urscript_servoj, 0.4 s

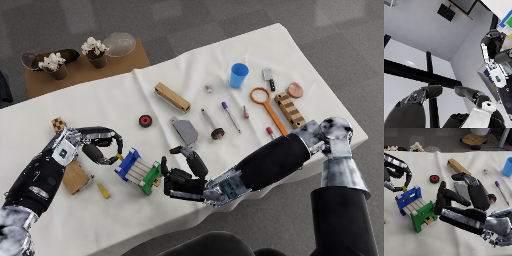R joints -75 -48 83 -123 132 -19 38, 339 -40 201, 92 34 20, -19 83 -53, 17, tips 27 23 142, 16 62 140, 2 26 75, -14 30 76, -32 34 79. L joints -83 32 -94 -38 42 -34 -43, 437 88 80, -57 -44 -69, 63 -78 -2, 9, tips -15 32 138, -5 65 134, 6 33 70, 22 35 69, 39 39 69. Camera 125 -7 764, 41 -18 -89, -39 -92 1
servoj([-1.3104, -0.8400, 1.4506, -2.1448, 2.3068, -0.3341, 0.6589]) # right
rq_move(210) # right
set_thumb([0.027, 0.023, 0.142]) # right
set_index([0.016, 0.062, 0.140]) # right
set_middle([0.002, 0.026, 0.075]) # right
set_ring([-0.014, 0.030, 0.076]) # right
set_little([-0.032, 0.034, 0.079]) # right
servoj([-1.4550, 0.5621, -1.6450, -0.6688, 0.7332, -0.5963, -0.7585]) # left
rq_move(233) # left
set_thumb([-0.015, 0.032, 0.138]) # left
set_index([-0.005, 0.065, 0.134]) # left
set_middle([0.006, 0.033, 0.070]) # left
set_ring([0.022, 0.035, 0.069]) # left
set_little([0.039, 0.039, 0.069]) # left

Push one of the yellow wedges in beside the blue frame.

rq_move(195) # right
set_index([0.016, 0.061, 0.140]) # right
servoj([-1.4713, 0.5625, -1.7036, -0.6772, 0.7733, -0.6052, -0.7355]) # left
rq_move(255) # left
